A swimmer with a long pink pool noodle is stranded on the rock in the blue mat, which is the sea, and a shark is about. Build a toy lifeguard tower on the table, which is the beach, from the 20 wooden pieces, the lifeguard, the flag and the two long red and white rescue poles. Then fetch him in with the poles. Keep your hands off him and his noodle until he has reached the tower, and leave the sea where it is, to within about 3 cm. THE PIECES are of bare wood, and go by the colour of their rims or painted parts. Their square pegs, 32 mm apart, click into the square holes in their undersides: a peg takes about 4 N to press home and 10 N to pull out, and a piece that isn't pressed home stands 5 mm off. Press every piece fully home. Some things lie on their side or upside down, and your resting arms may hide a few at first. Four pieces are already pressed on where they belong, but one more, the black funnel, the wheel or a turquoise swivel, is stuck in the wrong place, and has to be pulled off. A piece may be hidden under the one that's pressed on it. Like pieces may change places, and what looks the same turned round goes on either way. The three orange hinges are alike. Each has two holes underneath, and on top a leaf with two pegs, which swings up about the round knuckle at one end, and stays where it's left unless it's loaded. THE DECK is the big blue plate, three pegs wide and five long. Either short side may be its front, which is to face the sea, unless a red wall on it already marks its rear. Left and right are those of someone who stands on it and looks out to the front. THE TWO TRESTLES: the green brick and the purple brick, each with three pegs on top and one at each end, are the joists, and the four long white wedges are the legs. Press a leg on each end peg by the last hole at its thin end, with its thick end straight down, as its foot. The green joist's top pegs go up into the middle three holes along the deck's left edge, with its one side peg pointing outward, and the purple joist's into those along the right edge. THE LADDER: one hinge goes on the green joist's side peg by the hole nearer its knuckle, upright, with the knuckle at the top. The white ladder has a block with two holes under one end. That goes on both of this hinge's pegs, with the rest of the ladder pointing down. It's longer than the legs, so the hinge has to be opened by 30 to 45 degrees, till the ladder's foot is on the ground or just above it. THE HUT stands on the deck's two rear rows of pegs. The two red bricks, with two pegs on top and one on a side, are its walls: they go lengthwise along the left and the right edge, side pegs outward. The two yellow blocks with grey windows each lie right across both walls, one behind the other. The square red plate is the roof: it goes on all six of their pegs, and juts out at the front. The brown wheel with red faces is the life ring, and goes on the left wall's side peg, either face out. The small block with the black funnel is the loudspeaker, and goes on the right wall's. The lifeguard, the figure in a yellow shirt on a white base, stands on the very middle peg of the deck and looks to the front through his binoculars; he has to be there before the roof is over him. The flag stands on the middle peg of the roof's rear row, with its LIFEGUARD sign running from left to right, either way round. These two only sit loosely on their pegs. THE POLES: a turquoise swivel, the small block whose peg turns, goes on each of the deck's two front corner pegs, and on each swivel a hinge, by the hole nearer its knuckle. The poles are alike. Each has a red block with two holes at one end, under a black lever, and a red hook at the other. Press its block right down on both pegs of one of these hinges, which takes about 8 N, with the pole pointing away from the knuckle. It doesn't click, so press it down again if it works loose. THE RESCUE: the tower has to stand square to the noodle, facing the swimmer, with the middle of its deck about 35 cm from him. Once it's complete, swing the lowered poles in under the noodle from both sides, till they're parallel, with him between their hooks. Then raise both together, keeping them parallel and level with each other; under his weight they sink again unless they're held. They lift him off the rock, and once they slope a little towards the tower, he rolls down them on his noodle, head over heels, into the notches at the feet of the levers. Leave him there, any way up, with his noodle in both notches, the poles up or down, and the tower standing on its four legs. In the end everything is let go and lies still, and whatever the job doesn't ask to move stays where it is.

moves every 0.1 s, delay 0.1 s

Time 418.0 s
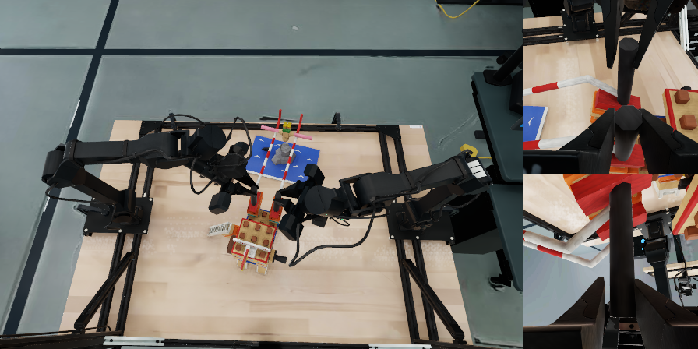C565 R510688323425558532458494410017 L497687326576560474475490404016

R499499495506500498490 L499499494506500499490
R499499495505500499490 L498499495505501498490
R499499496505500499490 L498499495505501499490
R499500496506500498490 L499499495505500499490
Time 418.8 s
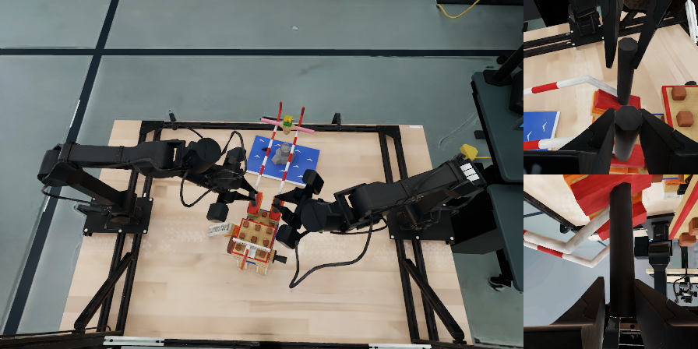C565 R509687319427556539457508410017 L496686323578560482475504403016

R499500496505500498490 L499500495505501499490
R499499496505500499490 L498500495505501499490
R499500497503500499490 L499500497504500499490
R499501498503500499490 L499500498
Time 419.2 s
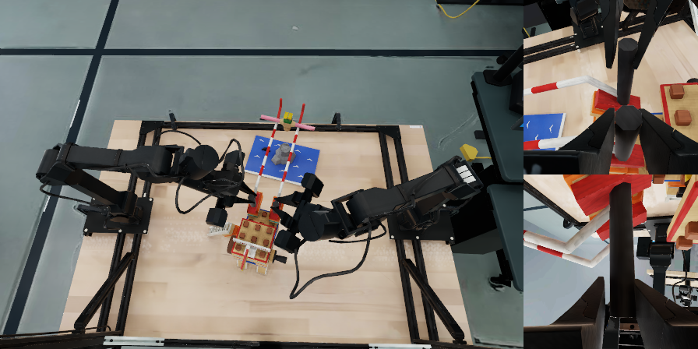C565 R509687318428554543458514411017 L496686321579560486474511404016

R499500498 L499500498502500500490
L500500498
hold
hold
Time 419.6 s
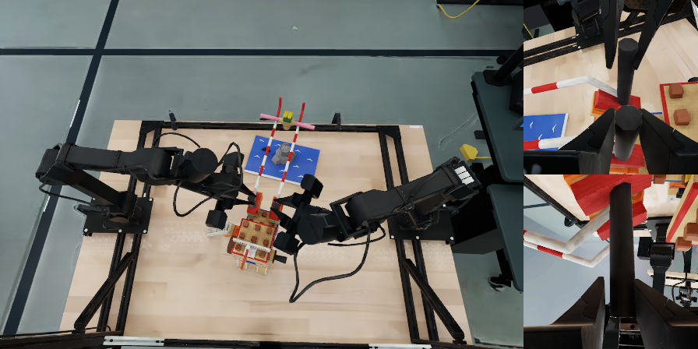C565 R509687317428554544458516411017 L495687320579560487475513404016

hold
R500500499502500499490 L500500499501501499490
L499501498
R500500498503500499490 L499501497503500500490
R499501497503500499490 L499500497504500499490
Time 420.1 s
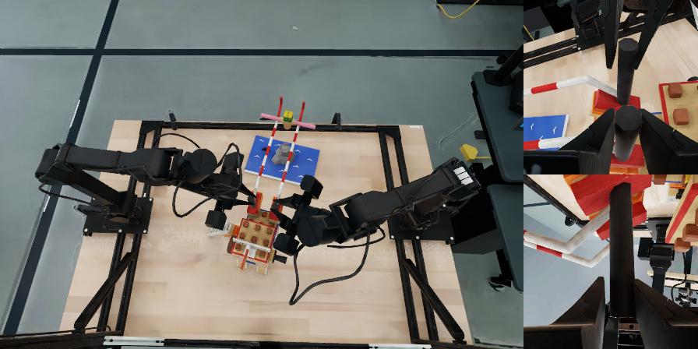C565 R509687317429554545458518411016 L495687320579560488474514404016

R499500496505500499490 L499500496505500499490
R499500495506500498490 L499501494506500499490
R499501495507500498490 L499500494506500498490
R499501495506500498490 L498501495506500498490
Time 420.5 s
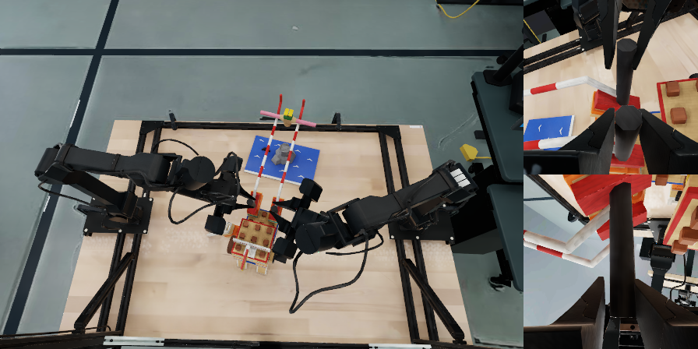C565 R508687315429552548458525412016 L495687318580559492475521406016

R499501495506500498490 L498502496505500499490
R499500495505500499490 L499501496505500499490
R499501496505500499490 L499501496505500499490
R499501496505500498490 L499502496505500499490
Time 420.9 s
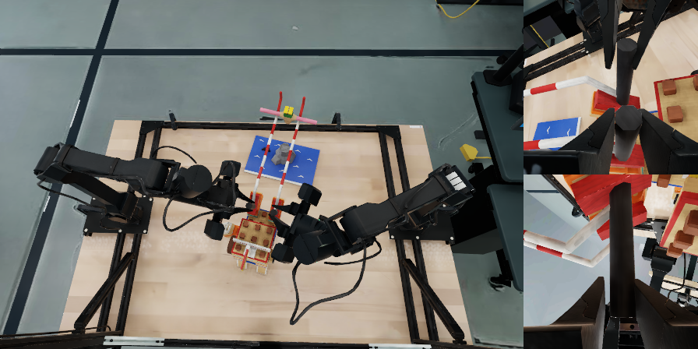C565 R508688313430549552459532414017 L494687316581558496475529408016

R499501497504500499490 L499501497503500499490
R499501497504500499490 L499502497503500499490
R500501496505500498490 L499501497504500499490
R499502496505500498490 L499502496505500499490
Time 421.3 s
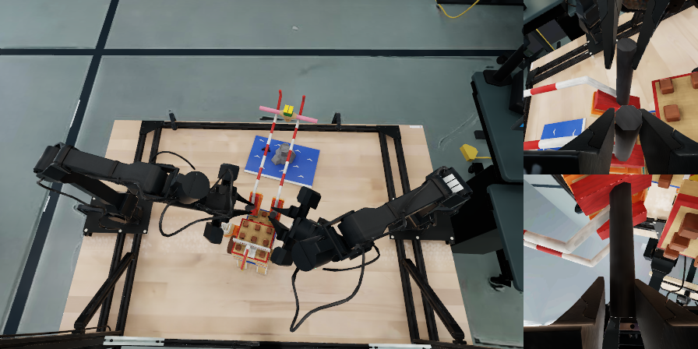C565 R507688312431548554460537416017 L494688315582557499475534409016

R499501496505500499490 L499502496505500499490
R499501496505500499490 L499502496505500499490
R500501497504500499490 L499501497503500499490
R500500498503500499490 L499501498502500499490
